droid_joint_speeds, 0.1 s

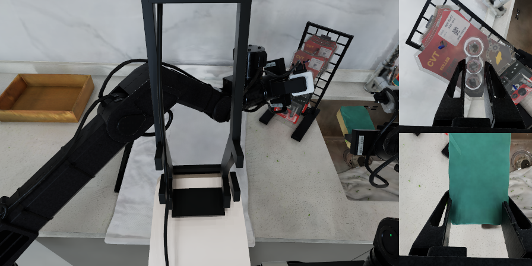R joints -8 45 -8 -15 0 0, 213 -354 176, 73 -11 -68, -10 -99 5, 46. L joints -59 146 -116 -33 2 69, 383 -256 205, 52 -85 -12, -57 -24 -78, 17. Camera -110 12 579, 65 -4 -76, -4 -100 2

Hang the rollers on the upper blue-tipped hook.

[0.00, 0.00, 0.00, 0.00, 0.00, 0.00, 0.99, 0.03, 0.14, -0.25, 0.01, -0.09, 0.04, 1.00]
